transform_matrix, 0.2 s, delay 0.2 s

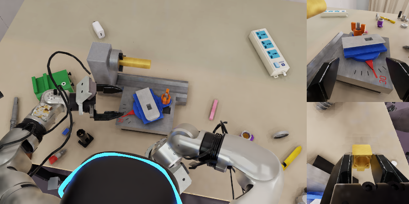R 211 8 45, 13 18 -97, -85 53 -1, 25. L 325 142 97, 38 -90 -22, -92 -39 2, 70. Camera 46 -38 710, 44 13 -89, 28 -96 0
right matrix: -0.516 -0.847 0.126 0.211 -0.827 0.531 0.185 0.008 -0.223 -0.009 -0.975 0.045; gripper: 0.025
left matrix: 0.102 -0.921 0.377 0.325 -0.191 -0.390 -0.901 0.142 0.976 0.020 -0.216 0.097; gripper: 0.070

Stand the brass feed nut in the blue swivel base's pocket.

right matrix: -0.520 -0.846 0.117 0.209 -0.824 0.533 0.192 0.009 -0.225 0.004 -0.974 0.049; gripper: 0.000
left matrix: 0.101 -0.921 0.377 0.325 -0.191 -0.390 -0.901 0.142 0.976 0.019 -0.215 0.097
